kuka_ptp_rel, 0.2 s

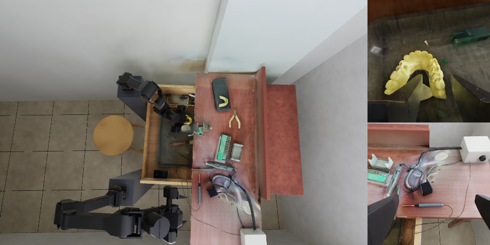R joints 0 70 73 -44 0 0, 351 -313 282, 76 -1 -65, 0 -100 1, 86. L joints -35 141 41 52 -15 -16, 351 118 -145, 68 -16 -72, -23 -97 0, 31. Camera 346 -103 1041, -1 18 -98, 100 2 0

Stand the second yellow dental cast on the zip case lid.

R: GRIP(86.0)
L: PTP_REL {A1 0.19, A2 0.01, A3 0.16, A4 -0.17, A5 0.22, A6 0.26}
L: GRIP(31.2)
